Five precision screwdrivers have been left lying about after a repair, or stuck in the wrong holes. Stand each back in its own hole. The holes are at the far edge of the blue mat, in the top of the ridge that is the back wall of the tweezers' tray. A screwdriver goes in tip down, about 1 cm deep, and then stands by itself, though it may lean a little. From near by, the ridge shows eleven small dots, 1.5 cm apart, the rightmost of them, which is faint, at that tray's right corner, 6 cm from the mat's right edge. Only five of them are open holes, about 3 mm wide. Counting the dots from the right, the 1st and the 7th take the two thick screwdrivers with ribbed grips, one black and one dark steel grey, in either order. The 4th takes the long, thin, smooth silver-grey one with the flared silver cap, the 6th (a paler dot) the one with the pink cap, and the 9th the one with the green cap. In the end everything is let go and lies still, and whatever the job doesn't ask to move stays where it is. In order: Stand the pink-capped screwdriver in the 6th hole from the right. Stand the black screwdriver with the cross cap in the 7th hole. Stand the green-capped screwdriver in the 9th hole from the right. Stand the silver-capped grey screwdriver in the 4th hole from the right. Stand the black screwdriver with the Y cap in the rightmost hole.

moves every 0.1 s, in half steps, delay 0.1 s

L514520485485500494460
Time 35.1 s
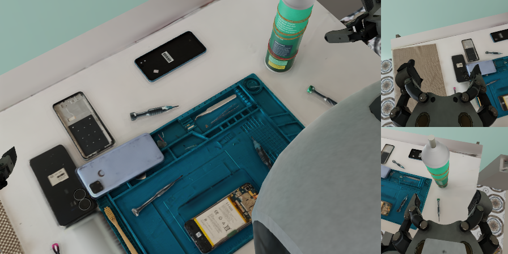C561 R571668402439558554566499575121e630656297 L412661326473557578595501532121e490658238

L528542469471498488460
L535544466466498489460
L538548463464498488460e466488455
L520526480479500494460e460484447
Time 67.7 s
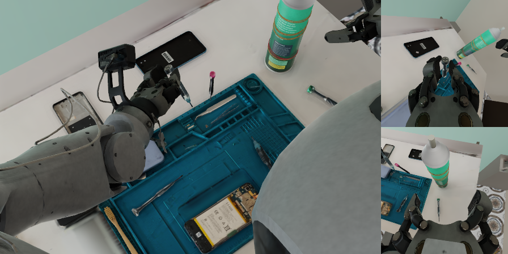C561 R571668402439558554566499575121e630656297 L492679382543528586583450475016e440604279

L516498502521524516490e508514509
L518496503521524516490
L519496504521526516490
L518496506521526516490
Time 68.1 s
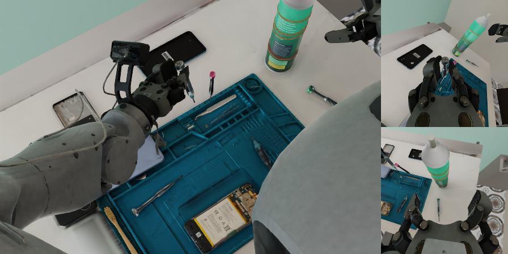C561 R571668402439558554566499575121e630656297 L497677383556519581581466452016e443606282

L518500509521526516490
L520502510521526516490
L517506510520524517490
L515508514520526517490
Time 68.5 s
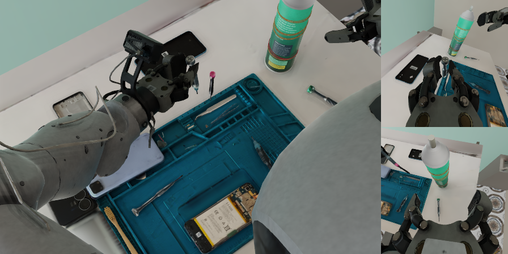C561 R571668402439558554566499575121e630656297 L502676384569513571572485432016e448610287

L516510515521526516490e540532527
L509518514512514511490e531530516
L504520511
L504516505
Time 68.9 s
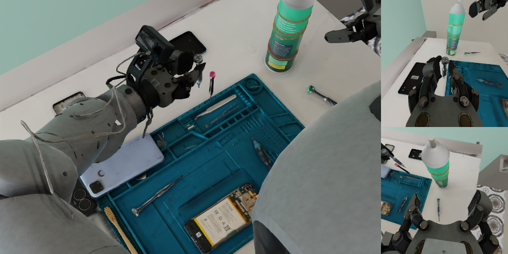C561 R571668402439558554566499575121e630656297 L505679387576512564565498424016e454615291

L505512504500502500490
L505512504
L504514505
L505512504499502502490
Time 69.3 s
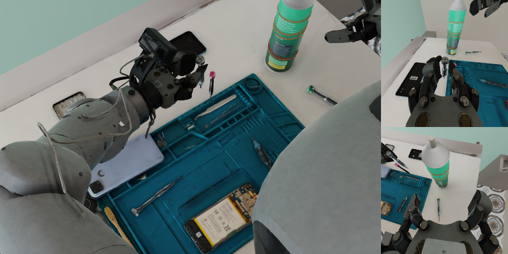C561 R571668402439558554566499575121e630656297 L506681387576511564564498423016e457617292

L503508502
L500504500
hold
hold
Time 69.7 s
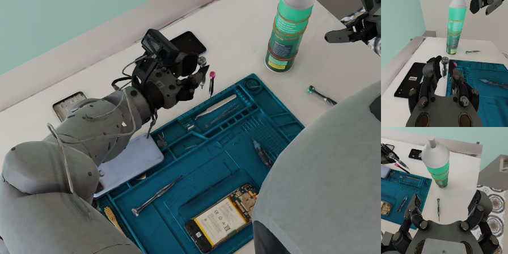C561 R571668402439558554566499575121e630656297 L506682388577511563564499423016e458618292

hold
L499502494497502500505
L499502492
L501504488
L498506486496500499500
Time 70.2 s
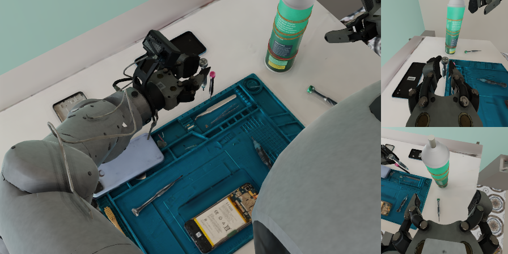C561 R571668402439558554566499575121e630656297 L507683386577512562563498422016e458618292

L495506486
L494504491
L494508491497498500500
L494510491496498499500
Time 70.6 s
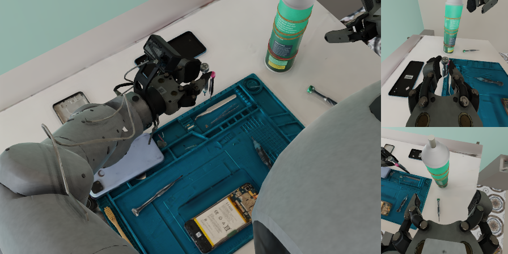C561 R571668402439558554566499575121e630656297 L508683384577512562563496422016e457618291

L494510488
L494508491496500499500
L495510496
L493512500
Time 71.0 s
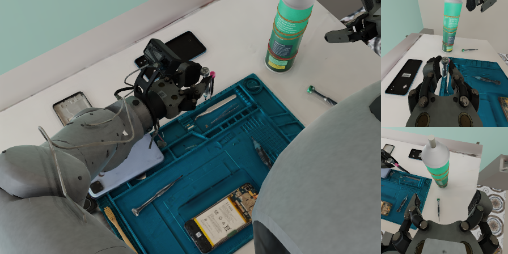C561 R571668402439558554566499575121e630656297 L507685383577513562563494423016e456618291

L498508499
L501504498
hold
hold
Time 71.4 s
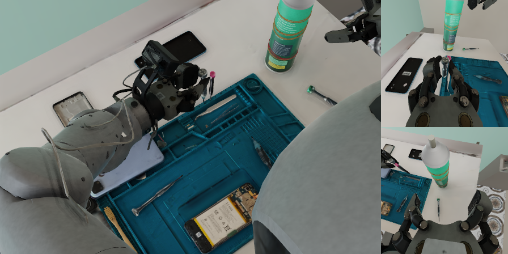C561 R571668402439558554566499575121e630656297 L507686383577513562563494423016e457619291

L501502498
L503502500
L503504500
L500504500
L500504500
L500504500
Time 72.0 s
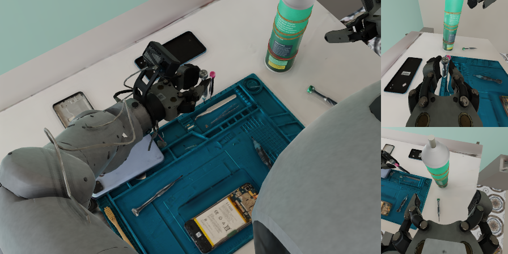C561 R571668402439558554566499575121e630656297 L507686383577513562563494423016e457619291

L501506498
L501506498
L501506498
L500508500
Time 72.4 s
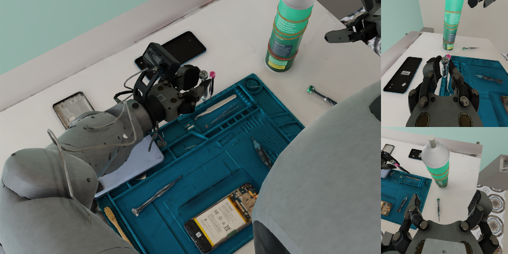C561 R571668402439558554566499575121e630656297 L507687383577513562563494423016e458620291

L500510500
L501512498
L501510498
L501510498
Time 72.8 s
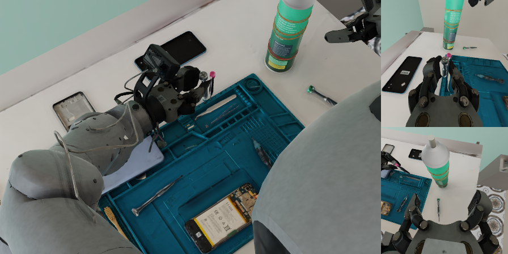C561 R571668402439558554566499575121e630656297 L507688383577513562563494423016e459621291

L501510498
L501512496
L501510496
L501510496
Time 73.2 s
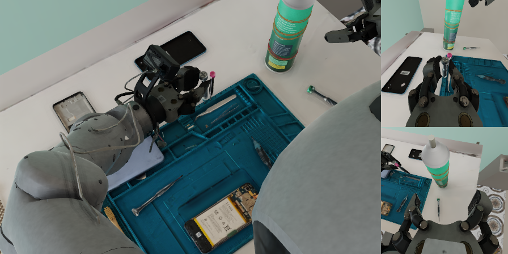C561 R571668402439558554566499575121e630656297 L507689384577512563563494423016e460622291

L501510496
L501510496
L502510494
L502510494
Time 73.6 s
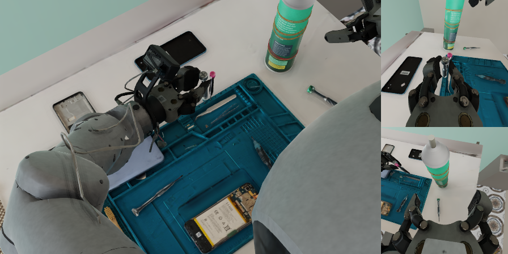C561 R571668402439558554566499575121e630656297 L507689384577512562563494423016e460622291

L501510496
L499510494
L500512490499500502490
L498512486
L497512488
L499514492
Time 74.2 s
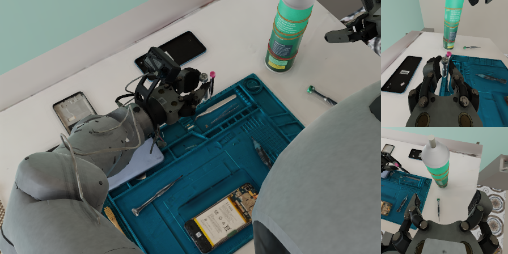C561 R571668402439558554566499575121e630656297 L507690383577512563564495423016e460623291

L499516492
L500518493
L500518493
L502518491
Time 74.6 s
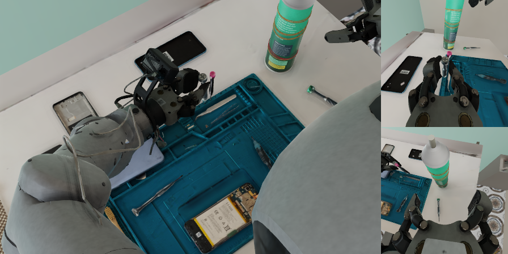C561 R571668402439558554566499575121e630656297 L507690383577510563564494423016e461624291

L502518491
L502518491
L502518491
L500516490495502504490
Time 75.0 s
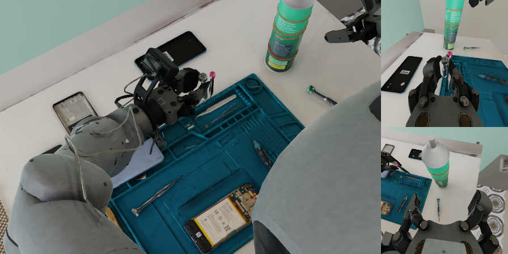C561 R571668402439558554566499575121e630656297 L507690383577510563564495423016e461624291

L501516488495502504490
L501516488
L500518490
L500518490
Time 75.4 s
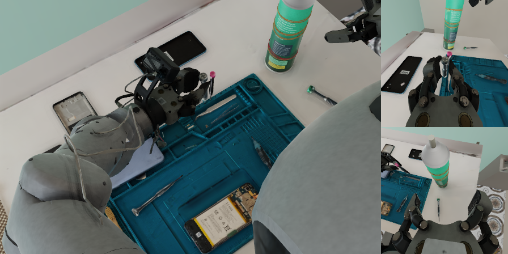C561 R571668402439558554566499575121e630656297 L507690383577511563564495423016e461623291

L500516490
L500516490
R498514483496498485473 L500516490498502503514
R494526468494496468473 L500516490498502503508
